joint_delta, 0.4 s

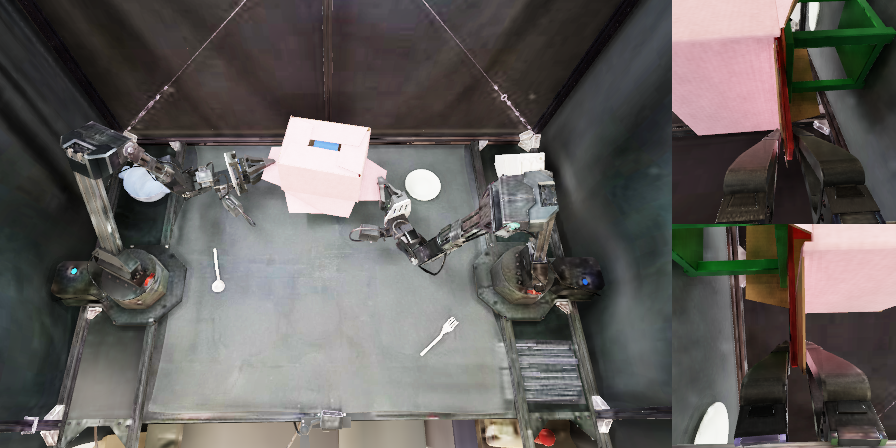R joints -6 20 51 -119 82 72, 229 -128 116, 91 41 -1, 0 1 100, 8. L joints 65 21 53 49 -78 79, 285 149 116, 26 -96 -1, -1 1 -100, 8. Camera -308 4 1033, 42 -2 -91, -2 -100 1

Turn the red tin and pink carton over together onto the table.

R498465498504478468492 L501465499508525476492
